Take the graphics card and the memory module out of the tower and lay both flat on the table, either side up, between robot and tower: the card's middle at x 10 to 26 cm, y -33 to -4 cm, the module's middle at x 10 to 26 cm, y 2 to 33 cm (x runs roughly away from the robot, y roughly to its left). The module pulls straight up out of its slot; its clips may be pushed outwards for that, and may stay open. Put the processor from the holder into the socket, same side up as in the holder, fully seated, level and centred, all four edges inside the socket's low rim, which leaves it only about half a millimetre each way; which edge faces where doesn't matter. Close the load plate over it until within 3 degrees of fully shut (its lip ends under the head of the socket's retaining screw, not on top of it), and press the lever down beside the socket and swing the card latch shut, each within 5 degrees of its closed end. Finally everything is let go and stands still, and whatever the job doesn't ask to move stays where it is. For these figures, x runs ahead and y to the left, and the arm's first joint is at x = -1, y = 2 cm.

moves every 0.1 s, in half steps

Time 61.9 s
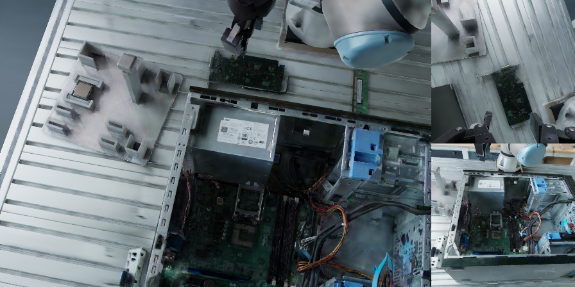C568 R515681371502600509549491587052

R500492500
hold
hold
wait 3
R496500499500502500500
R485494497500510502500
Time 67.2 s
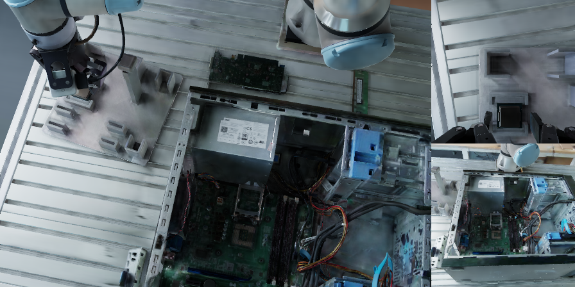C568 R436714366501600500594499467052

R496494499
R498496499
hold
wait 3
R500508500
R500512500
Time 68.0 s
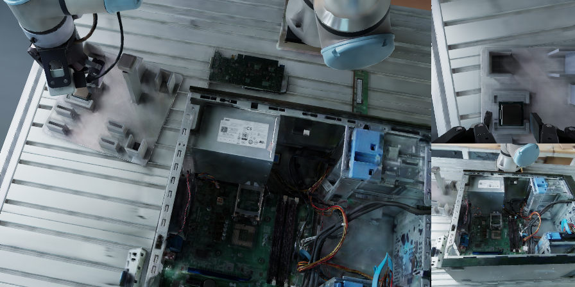C568 R435713366500600500594500467052

R502516500
R504518499
R504518499
R504518499
R504518499
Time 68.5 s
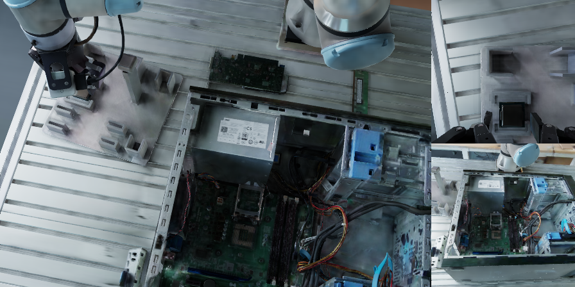C568 R435714365500600500594500467052

R504514501
R504514501500498498495
R504512501500498498495
R502512501500498498495
R502512501
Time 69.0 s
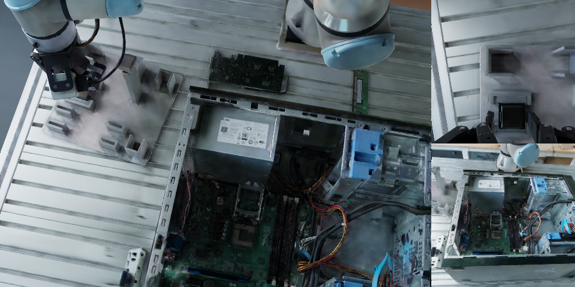C568 R435716365500600500595500468047

R502512501
R502512501
R502512501
R502512501
R502512501
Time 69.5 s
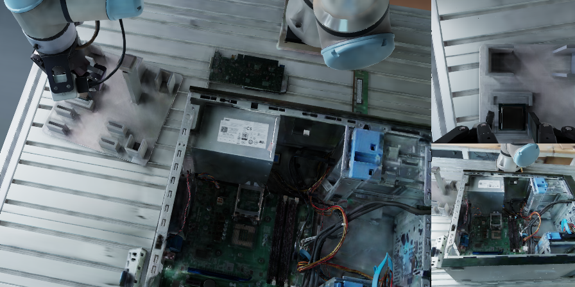C568 R435717365500600500595500468047

R502514501
R502514501
R504512501
R504510501
R504508501
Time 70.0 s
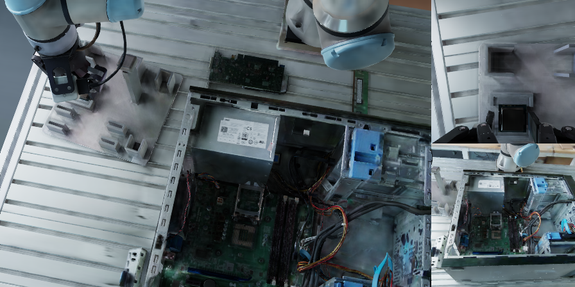C568 R435718365500600500595500468047

R502506501500500500483
R502506501500500500483
R502504501500500500483
R502504501
R502500501500500498494
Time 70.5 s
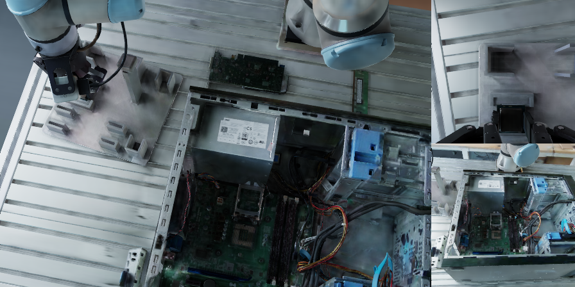C568 R435718365499600500595500468034

R505496503
R505496503
R504496501
R502496501
hold
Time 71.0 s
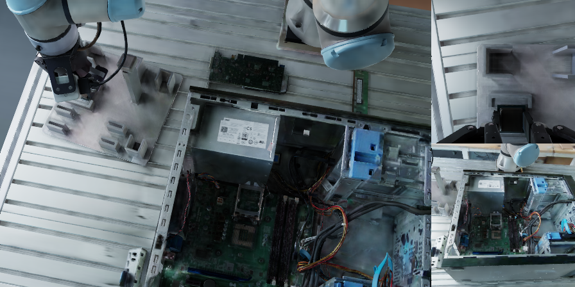C568 R436718365500600500595499468033

hold
hold
hold
hold
hold
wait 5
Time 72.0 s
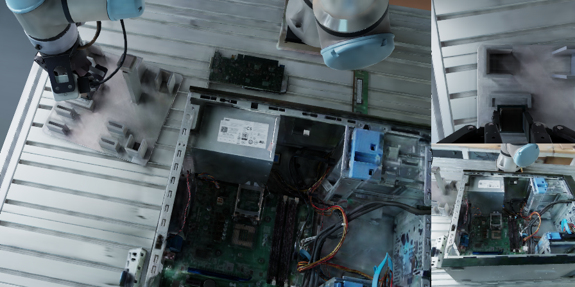C568 R436718366500600500595499468033

R500502500500500500513
R500502500500500500513
R500502500500500500513
R502502500500500500513
hold
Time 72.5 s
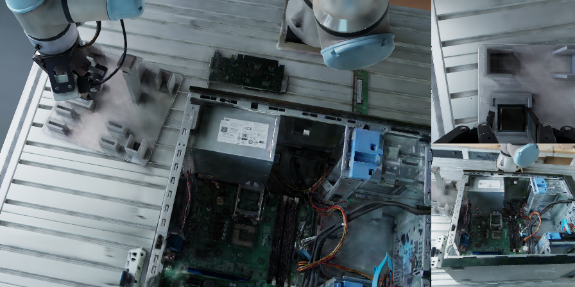C568 R436718366500600500595500468046

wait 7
R498502500
hold
R498504500
R498506500
R498504500
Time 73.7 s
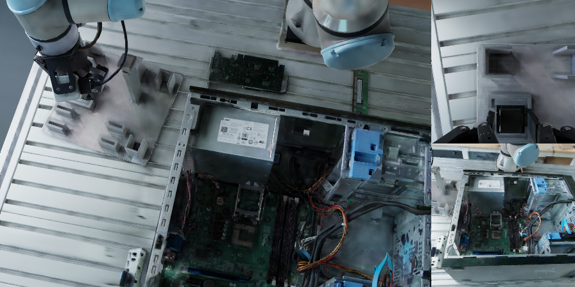C568 R436718366500600500595499468046

hold
hold
hold
hold
R500500500500500500484
R500500500500500500484
